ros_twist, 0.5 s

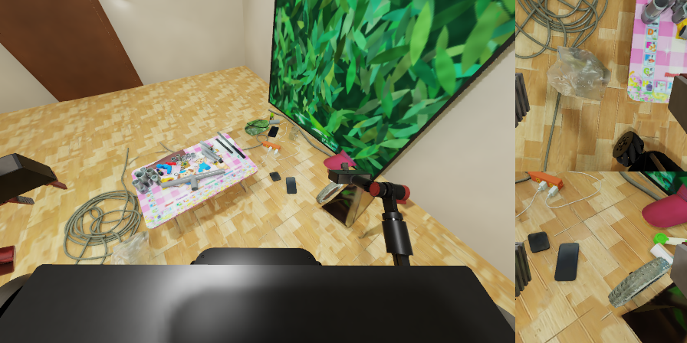R 617 -405 159, 76 -2 -64, -1 -100 2, 70. L 350 620 386, 29 23 -93, 65 -76 1, 70. Base. Camera 108 0 811, 61 -1 -79, 0 -100 1

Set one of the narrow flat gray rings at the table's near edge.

right_twist: {linear: {x: 0.000, y: 0.000, z: 0.000}, angular: {x: 0.00, y: 0.00, z: 0.00}}
right_gripper: {position: 0.070}
left_twist: {linear: {x: 0.000, y: 0.000, z: 0.000}, angular: {x: 0.00, y: 0.00, z: 0.00}}
left_gripper: {position: 0.070}
cmd_vel: {linear: {x: 0.050, y: 0.007}, angular: {z: -0.071}}
